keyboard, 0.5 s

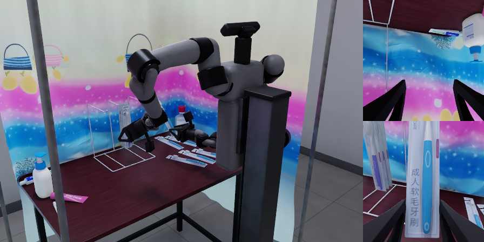R -39 625 1591, -81 -1 58, 58 -4 81, 39. L -243 569 1361, -75 57 35, -42 0 -91, 55. Camera 811, 0 34 94, 100 0 0

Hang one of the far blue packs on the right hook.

R> a17 f9 s7 i1 j2 x5
